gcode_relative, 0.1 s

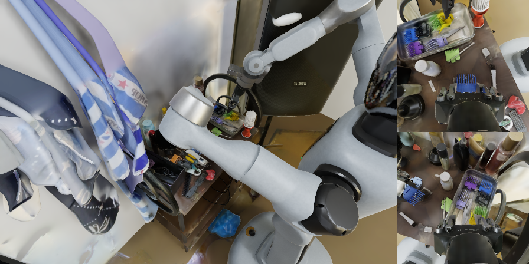R 517 -155 133, 27 8 -96, 42 -91 5, 46. L 508 28 75, -1 -27 -96, -96 26 -7, 50. Camera 61 533 917, 45 -46 -77, -72 -69 0

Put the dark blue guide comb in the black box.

T2 G91 G1 X0.1 Y30.3 Z6.6 A1.6 B-1.7 C3.1 S35.0
